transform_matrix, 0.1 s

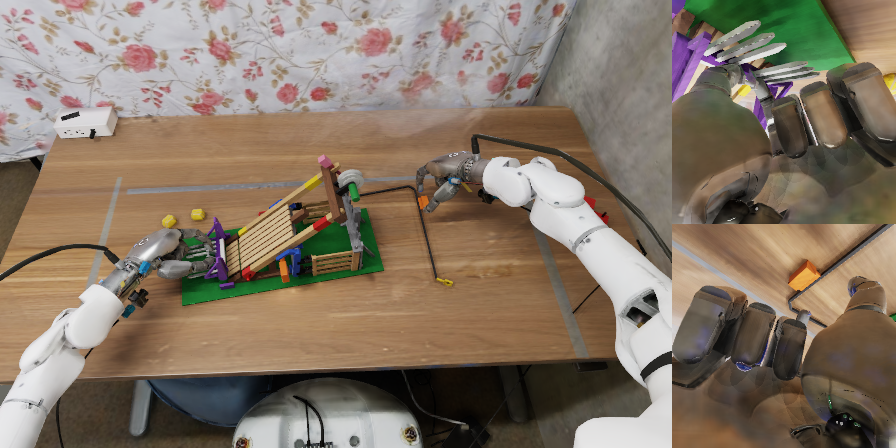R 661 -256 60, -3 15 -99, -100 -4 2, 51, tips -51 -134 242, -47 -195 242, -19 -148 138, 2 -149 134, 22 -157 126. L 544 235 49, 14 -62 -77, 98 20 2, 15, tips -68 157 223, -69 181 225, -35 155 127, -17 158 124, 2 165 116. Camera 33 -8 896, 56 -3 -83, -6 -100 0
right matrix: 0.038 -0.999 -0.026 0.661 -0.987 -0.041 0.153 -0.256 -0.154 0.020 -0.988 0.060; gripper: 0.051; thumb: -0.051 -0.134 0.242; index: -0.047 -0.195 0.242; middle: -0.019 -0.148 0.138; ring: 0.002 -0.149 0.134; little: 0.022 -0.157 0.126
left matrix: -0.139 0.980 0.140 0.544 0.756 0.196 -0.625 0.235 -0.640 0.019 -0.768 0.049; gripper: 0.015; thumb: -0.068 0.157 0.223; index: -0.069 0.181 0.225; middle: -0.035 0.155 0.127; ring: -0.017 0.158 0.124; little: 0.002 0.165 0.116

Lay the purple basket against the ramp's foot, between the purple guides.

right matrix: 0.041 -0.999 -0.009 0.682 -0.992 -0.041 0.118 -0.272 -0.118 0.004 -0.993 0.043; gripper: 0.053; thumb: -0.051 -0.135 0.242; index: -0.047 -0.194 0.242; middle: -0.019 -0.147 0.138
left matrix: -0.139 0.980 0.139 0.544 0.756 0.196 -0.624 0.235 -0.639 0.018 -0.769 0.049; gripper: 0.000
